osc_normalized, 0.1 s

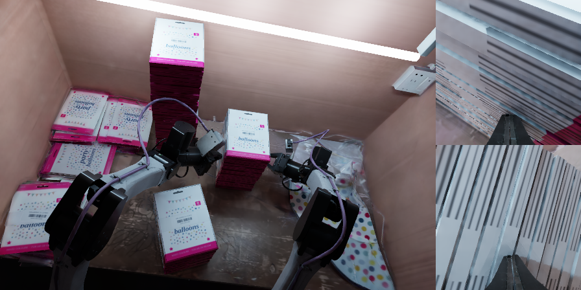R 509 -243 113, 44 87 -23, 30 -38 -88, 0. L 466 -89 146, 41 -79 -45, -85 -51 13, 0. Camera 9 -8 893, 55 -8 -83, 8 -98 15

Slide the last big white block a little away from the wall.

[-0.041, 0.039, -0.002, 0.006, 0.007, 0.023, 1.00, -0.038, 0.052, -0.001, -0.010, 0.009, -0.004, 1.00]
